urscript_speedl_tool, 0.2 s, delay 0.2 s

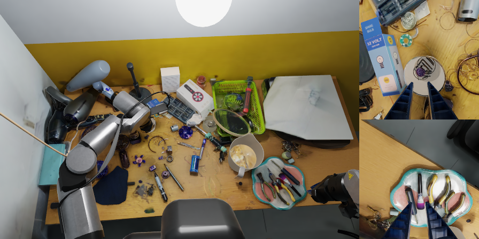R 520 996 177, -8 99 11, -81 0 -58, 20. L -140 1047 482, 7 96 27, 46 21 -86, 21. Camera 1111, 1 90 43, 100 -1 0

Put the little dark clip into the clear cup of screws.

speedl(in_tool([0.000, 0.000, 0.000, 0.00, 0.00, 0.00]), a=5) # right
rq_move(206) # right
speedl(in_tool([0.068, 0.199, -0.061, -0.43, 0.10, 0.28]), a=5) # left
rq_move(205) # left
